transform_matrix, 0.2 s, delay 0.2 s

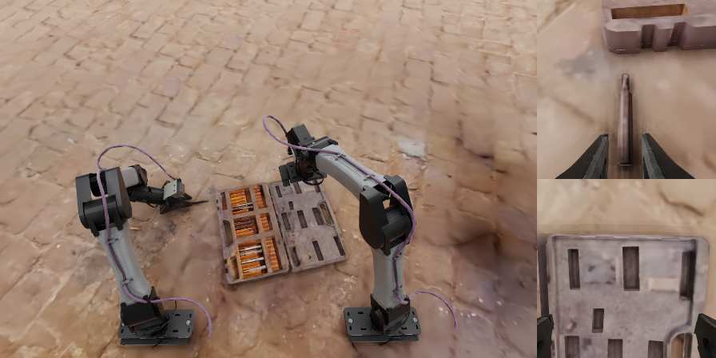R 429 -107 121, 32 7 -95, 23 -97 0, 90. L 399 286 21, 13 -81 -57, -99 -14 -2, 21. Camera -121 0 933, 56 0 -83, -1 -100 0
right matrix: 0.919 0.235 0.317 0.429 0.223 -0.972 0.073 -0.107 0.325 0.004 -0.946 0.121; gripper: 0.090
left matrix: 0.060 -0.990 0.130 0.399 -0.563 -0.141 -0.815 0.286 0.825 -0.024 -0.565 0.021; gripper: 0.021

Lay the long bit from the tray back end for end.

right matrix: 0.920 0.233 0.314 0.428 0.224 -0.972 0.065 -0.107 0.320 0.010 -0.947 0.118
left matrix: 0.084 -0.991 0.101 0.388 -0.568 -0.131 -0.812 0.286 0.819 0.010 -0.574 0.013; gripper: 0.038
